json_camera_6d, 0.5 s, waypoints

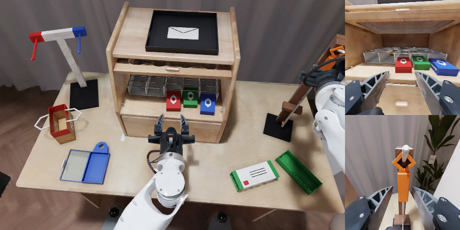R 453 -137 655, 36 -56 74, 93 31 -21, 46. L -2 11 753, 3 -76 65, 100 2 -2, 60. Camera 821, 0 -56 -83
{"right": {"position": [0.453, -0.137, 0.655], "rotation": [0.111, -0.765, -0.634, 0.926, 0.311, -0.213], "gripper": 0.046}, "left": {"position": [-0.002, 0.011, 0.753], "rotation": [-0.004, -0.653, -0.757, 1.000, 0.018, -0.020], "gripper": 0.060}}

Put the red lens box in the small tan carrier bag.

{"right": {"position": [0.453, -0.137, 0.655], "rotation": [0.112, -0.764, -0.636, 0.926, 0.312, -0.211], "gripper": 0.046}, "left": {"position": [0.003, -0.030, 0.789], "rotation": [-0.003, -0.653, -0.758, 1.000, 0.018, -0.020], "gripper": 0.061}}
